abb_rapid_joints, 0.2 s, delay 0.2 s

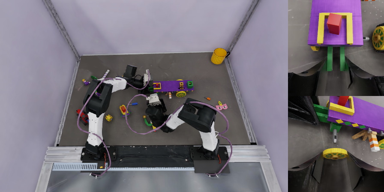R joints 61 114 40 45 59 7, 309 -40 31, 97 -2 -26, 6 -96 29, 47. L joints -23 122 77 -6 52 45, 403 9 32, 5 -87 -48, -100 -5 0, 31. Camera -162 12 954, 49 4 -87, 0 -100 -4
T_ROB_R: MoveAbsJ [61.1,113.6,40.4,45.0,59.1,7.4], vmax, fine, tool0;
T_ROB_R: g_MoveTo 47.3;
T_ROB_L: MoveAbsJ [-23.1,122.5,77.3,-5.7,51.6,44.9], vmax, fine, tool0;
T_ROB_L: g_MoveTo 30.5;

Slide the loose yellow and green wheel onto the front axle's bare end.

T_ROB_R: MoveAbsJ [61.1,113.8,40.1,48.0,59.2,7.1], vmax, fine, tool0;
T_ROB_R: g_MoveTo 2.6;
T_ROB_L: g_MoveTo 0.0;
